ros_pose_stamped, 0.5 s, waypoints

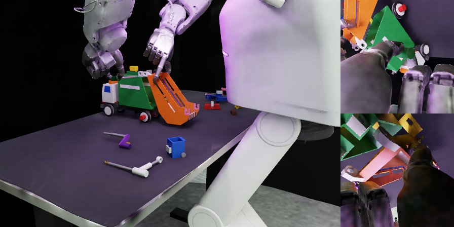R 443 1 173, 23 3 -97, 11 -99 0, 82, tips -50 -49 202, -52 -147 200, -18 -75 99, 1 -78 91, 19 -87 80. L 492 171 180, -9 -50 -86, 98 10 -16, 13, tips -39 85 193, -39 107 194, -17 75 101, 3 76 93, 21 82 84. Camera -227 922 338, 54 -80 -26, -83 -56 0
right_pose: {position: {x: 0.4434, y: 0.0013, z: 0.1727}, orientation: {x: -0.992, y: -0.053, z: -0.117, w: 0.006}}
right_gripper: {position: 0.0821}
right_thumb: {thumb_x: -0.0500, thumb_y: -0.0489, thumb_z: 0.2025}
right_index: {index_x: -0.0518, index_y: -0.1471, index_z: 0.2004}
right_middle: {middle_x: -0.0175, middle_y: -0.0748, middle_z: 0.0992}
right_ring: {ring_x: 0.0011, ring_y: -0.0785, ring_z: 0.0906}
right_little: {little_x: 0.0193, little_y: -0.0868, little_z: 0.0801}
left_pose: {position: {x: 0.4920, y: 0.1712, z: 0.1803}, orientation: {x: 0.631, y: 0.731, z: -0.226, w: 0.132}}
left_gripper: {position: 0.0127}
left_thumb: {thumb_x: -0.0395, thumb_y: 0.0852, thumb_z: 0.1930}
left_index: {index_x: -0.0394, index_y: 0.1068, index_z: 0.1943}
left_middle: {middle_x: -0.0166, middle_y: 0.0747, middle_z: 0.1007}
left_ring: {ring_x: 0.0028, ring_y: 0.0756, ring_z: 0.0927}
left_little: {little_x: 0.0206, little_y: 0.0825, little_z: 0.0841}

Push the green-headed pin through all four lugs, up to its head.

right_pose: {position: {x: 0.4449, y: -0.0010, z: 0.1725}, orientation: {x: -0.992, y: -0.057, z: -0.113, w: 0.001}}
right_gripper: {position: 0.0403}
right_thumb: {thumb_x: -0.0501, thumb_y: -0.0484, thumb_z: 0.2024}
right_index: {index_x: -0.0516, index_y: -0.1468, index_z: 0.2005}
left_pose: {position: {x: 0.4919, y: 0.1710, z: 0.1801}, orientation: {x: 0.631, y: 0.731, z: -0.226, w: 0.132}}
left_gripper: {position: 0.0000}
left_thumb: {thumb_x: -0.0397, thumb_y: 0.0848, thumb_z: 0.1933}
left_index: {index_x: -0.0393, index_y: 0.1064, index_z: 0.1941}
